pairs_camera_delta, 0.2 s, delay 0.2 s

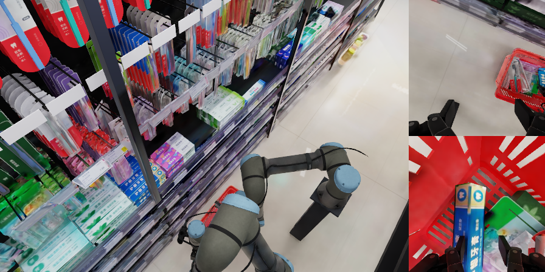R 220 560 2022, 0 59 81, 4 81 -59, 54. L -33 582 1455, 0 58 81, 31 -77 55, 88. Camera 2054, 0 -58 -82

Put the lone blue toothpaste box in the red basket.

R: position x=+4 y=-11 z=-13 rotation rx=+0.0 ry=+1.0 rz=+1.2 grip=-1 | L: rotation rx=+0.0 ry=+0.0 rz=-0.1 grip=-1
